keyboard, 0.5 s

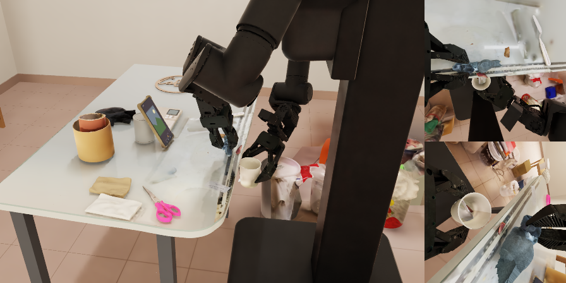R 117 778 1122, -55 65 -53, -69 0 72, 63. L 47 645 1098, 26 92 28, 94 -18 -28, 17. Camera 678, 0 49 87, 100 0 0

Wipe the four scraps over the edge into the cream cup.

R> x11 L> d13 s2 x17
